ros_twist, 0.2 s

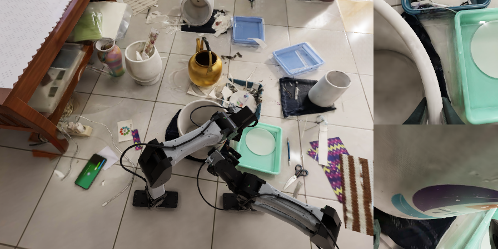R 188 -84 105, 82 20 -53, 52 -66 55, 98. L 266 -115 198, 46 -18 -87, -32 -95 3, 12. Camera -129 41 971, 47 3 -88, 3 -100 -2

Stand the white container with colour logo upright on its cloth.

right_twist: {linear: {x: -0.002, y: 0.004, z: 0.004}, angular: {x: 0.00, y: 0.00, z: 0.00}}
right_gripper: {position: 0.098}
left_twist: {linear: {x: -0.006, y: -0.006, z: -0.005}, angular: {x: 0.03, y: 0.03, z: -0.02}}
left_gripper: {position: 0.000}
